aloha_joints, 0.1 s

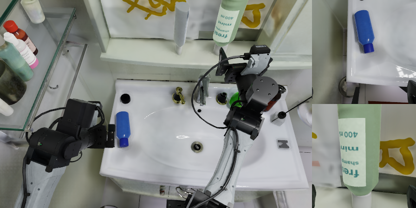R joints -25 76 71 16 -34 7, 385 -379 464, 99 -6 16, -6 -100 -2, 97. L joints -15 77 98 -83 -8 -15, 258 87 319, 48 -10 -87, -20 -98 0, 98. Camera -33 -81 940, 50 -5 -86, -15 -99 -4
[-0.260, 1.344, 1.719, -1.455, -0.139, -0.254, 1.00, -0.437, 1.326, 1.242, 0.279, -0.592, 0.129, 0.99]

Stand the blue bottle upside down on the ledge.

[-0.260, 1.344, 1.719, -1.455, -0.139, -0.254, 1.00, -0.454, 1.297, 1.234, 0.288, -0.616, 0.132, 1.00]
